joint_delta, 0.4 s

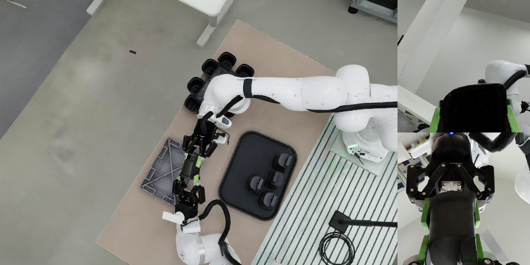R joints 30 35 -5 -86 101 100 87, 579 142 245, -18 98 1, -86 -16 49, 46. L joints 5 14 -6 -139 -128 76 124, 568 185 240, 43 -76 49, -86 -17 49, 62. Camera 465 289 1528, 11 -19 -97, -86 -51 0

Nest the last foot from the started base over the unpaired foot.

R500499501500500501501459 L499497499498499500500513
